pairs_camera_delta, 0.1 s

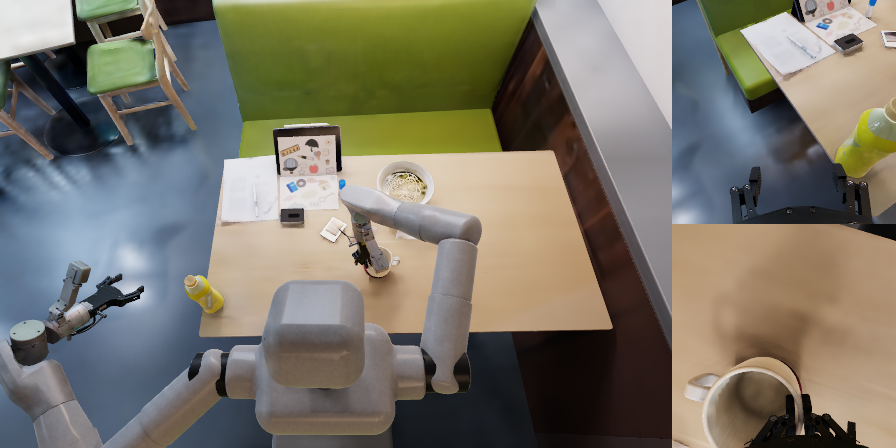R 106 131 1250, 17 71 69, -93 34 -12, 7. L -569 166 1041, 37 -36 86, 90 39 -22, 70. Camera 1238, 0 -46 -89

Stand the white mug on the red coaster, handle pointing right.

R: position x=+1 y=-2 z=+1 rotation rx=+0.5 ry=+0.4 rz=-0.5 grip=-7
